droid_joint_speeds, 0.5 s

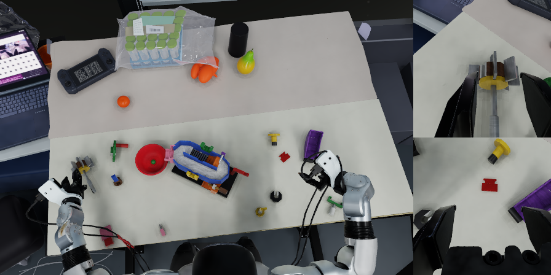R joints -20 -74 -6 5 31 41 68, 311 -271 122, 52 45 -73, 68 -73 3, 63. L joints 1 68 24 18 -89 31 9, 300 446 98, 83 30 -46, 49 -78 38, 37. Camera 64 33 1021, 36 0 -93, -1 -100 -1

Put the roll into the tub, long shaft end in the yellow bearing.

[0.00, 0.03, 0.01, 0.05, 0.01, 0.01, -0.01, 0.22, 0.00, 0.00, 0.00, 0.00, 0.00, 0.00, 0.00, 0.56]
